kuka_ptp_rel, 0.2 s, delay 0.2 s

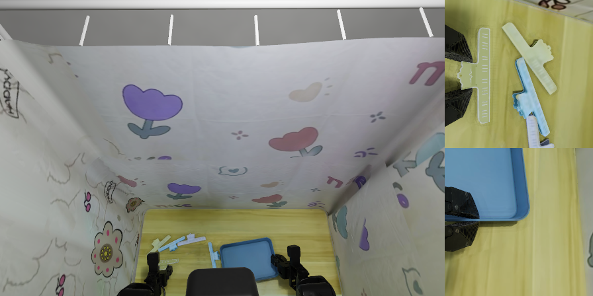R joints 27 -24 3 -100 -27 34 10, 276 -258 23, 51 28 -82, 17 -96 -23, 2. L joints 33 21 -3 -110 35 42 21, 225 284 12, 42 4 -91, 10 -100 0, 35. Camera 76 -12 1446, 50 1 -87, 0 -100 -1

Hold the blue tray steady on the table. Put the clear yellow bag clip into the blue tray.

R: PTP_REL {A1 -0.07, A2 -0.01, A3 -0.04, A4 0.02, A5 -0.04, A6 0.00, A7 0.06}
R: GRIP(0.0)
L: PTP_REL {A1 1.10, A2 0.23, A3 1.14, A4 -2.97, A5 1.08, A6 1.77, A7 0.88}
L: GRIP(0.0)
